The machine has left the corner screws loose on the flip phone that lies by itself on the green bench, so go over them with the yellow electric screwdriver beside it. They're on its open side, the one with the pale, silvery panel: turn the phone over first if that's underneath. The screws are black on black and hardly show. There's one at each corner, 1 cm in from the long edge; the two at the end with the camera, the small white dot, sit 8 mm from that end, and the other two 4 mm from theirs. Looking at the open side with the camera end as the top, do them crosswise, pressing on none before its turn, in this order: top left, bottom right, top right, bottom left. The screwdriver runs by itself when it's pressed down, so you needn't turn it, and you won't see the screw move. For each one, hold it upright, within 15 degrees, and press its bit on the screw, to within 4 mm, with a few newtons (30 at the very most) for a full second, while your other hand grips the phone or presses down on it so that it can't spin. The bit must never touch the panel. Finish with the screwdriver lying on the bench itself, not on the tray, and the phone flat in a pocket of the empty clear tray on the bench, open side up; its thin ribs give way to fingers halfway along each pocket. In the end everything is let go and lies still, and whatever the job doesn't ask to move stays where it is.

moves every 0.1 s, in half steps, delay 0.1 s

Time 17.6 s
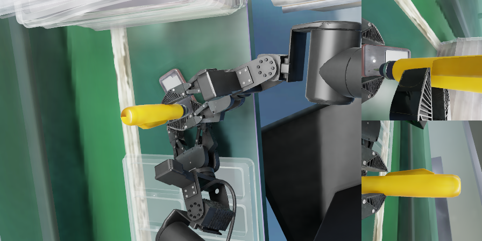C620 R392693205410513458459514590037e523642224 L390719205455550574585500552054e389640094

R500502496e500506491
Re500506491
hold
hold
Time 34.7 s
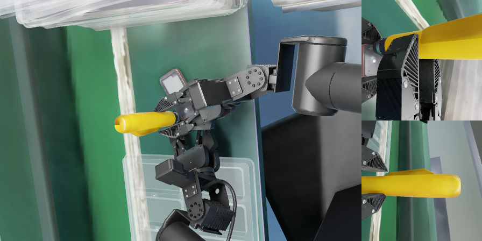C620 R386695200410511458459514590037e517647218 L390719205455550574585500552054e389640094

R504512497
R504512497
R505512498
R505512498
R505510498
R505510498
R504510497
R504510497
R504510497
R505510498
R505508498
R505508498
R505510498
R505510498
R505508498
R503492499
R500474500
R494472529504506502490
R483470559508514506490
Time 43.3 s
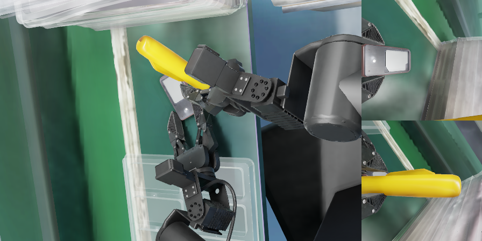C620 R407693224418557505534542584037e543637220 L390719205455550574585500552054e389640094

R521496486480522483490
R520498488481522481490
R515502488481522481490
R512502490480522483490
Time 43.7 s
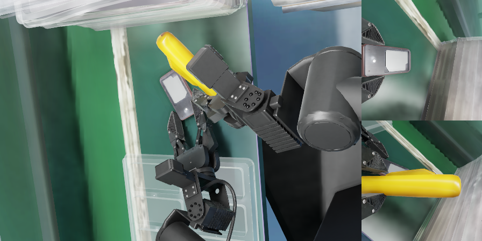C620 R413696221430571507554546571037e542639218 L390719205455550574585500552054e389640094

R510504489480520483490
R510508494481522481490
R511510497479522480490 L500500500500500500521
R508510493479522480490 L500500500500500500521
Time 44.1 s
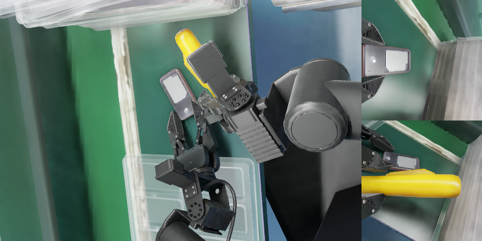C620 R418699218443582505570546554037e538643215 L390719205455550574585500552055e389640094

R508510497481522481490e467524476 L500500500500500500517
R505508494481522481490e464522477 L500500500500500500506
R504508497479524480490 L495498511488500492500
R500508500479524480490 L488496519478500486500
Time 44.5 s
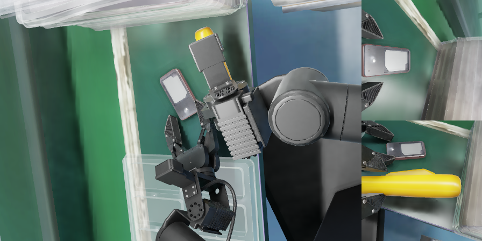C620 R421703216458591500585539536037e531647211 L391719205455552573585500552073e388640095

R497504505482520482490 L481488528480500487500
R495500504485516486490 L485492526483500489500
R493498505489514490490 L486494522484500492500
R493498505494510495490e488494523 L489496517489500495500
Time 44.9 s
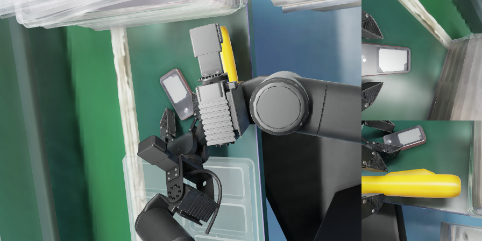C620 R422706215470595493593530520037e524649210 L388719209461567563585500553073e382639097

R495498504493508496490e492490529 L490498515491502495500
R499498506495508493490 L490504511489502495500
R499498506493510492490 L487500516489500495500
R496498500492508494490e486492522 L488502514488500494500
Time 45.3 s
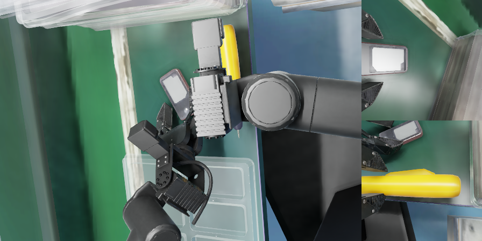C620 R423707215475596490596526513037e522648213 L387720211465574558585500552073e380640101

R495496504496506495490e493488532 L492498512493500496500
R497494510 L494496508
R494494508
R495496506
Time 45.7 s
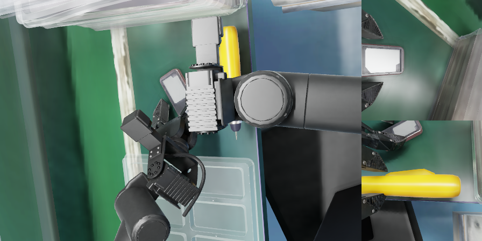C620 R423707214478597488597523510037e521647216 L386720213466577555585500552073e378641103

R495494504
R495494504
R496494503
R496496503
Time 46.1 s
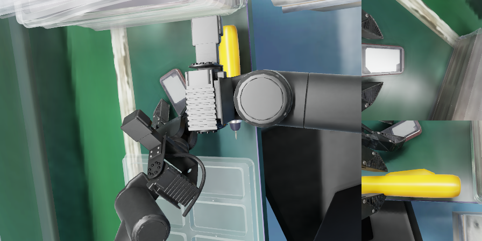C620 R423707215478597488597523509037e521647216 L386720213466577555585500552073e378641103

hold
hold
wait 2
R489512499 L500500500500500500465
R479526498 L500500500500500500465
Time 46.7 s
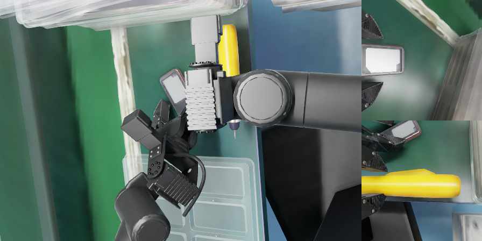C620 R422707215477597488597524509037e520647216 L386720213466577555585500552069e378641103

R473538495500498500490 L500500500500500500473
R474540493e475494519 L500500500500500500485
R484536496e484490523 L500500500500500500485
R495532502 L500500500500500500485
